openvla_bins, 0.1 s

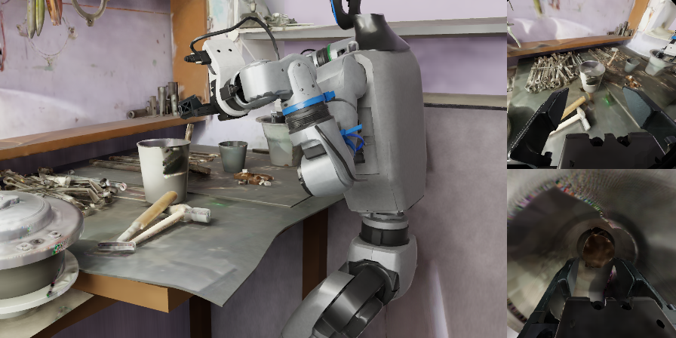R 89 -74 1362, 0 100 9, -99 -2 15, 51. L -76 -97 860, -52 11 85, 82 -19 53, 82. Camera 272, -1 -98 -21

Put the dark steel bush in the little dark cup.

128 126 127 128 128 129 162 128 128 128 128 128 128 255
